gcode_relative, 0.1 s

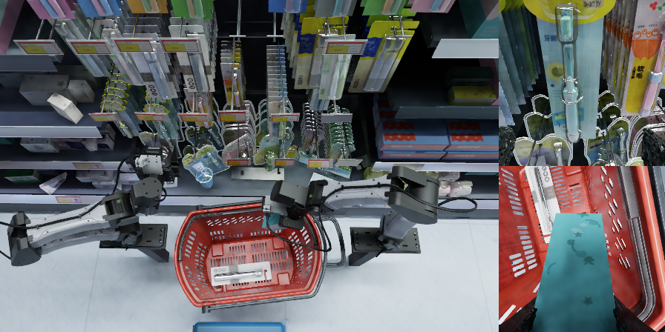R 57 -78 444, -4 33 -94, 99 -11 -8, 39. L 212 288 628, 99 -3 -13, -3 -100 -3, 83. Camera -254 -5 1607, 39 3 -92, 2 -100 -2

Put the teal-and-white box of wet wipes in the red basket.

T1 G91 G1 X-8.4 Y12.0 Z-25.7 A-0.5 B-0.4 C2.1 S32.0
T2 G91 G1 X0.2 Y0.5 Z-0.2 A0.2 B0.1 C-0.2 S83.0
